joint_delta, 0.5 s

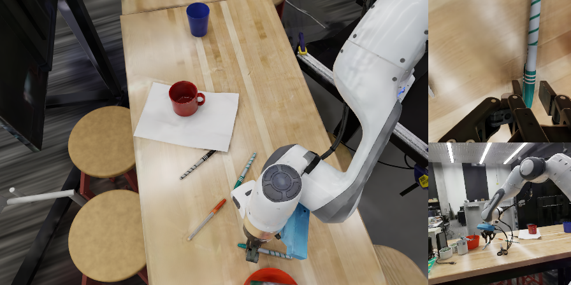R joints 2 36 4 -102 -1 147 63, 693 83 21, 14 6 -99, 82 55 15, 28. Camera 863 129 896, -30 -33 -89, -74 67 0

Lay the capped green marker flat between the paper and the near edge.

R488506514495514514479500
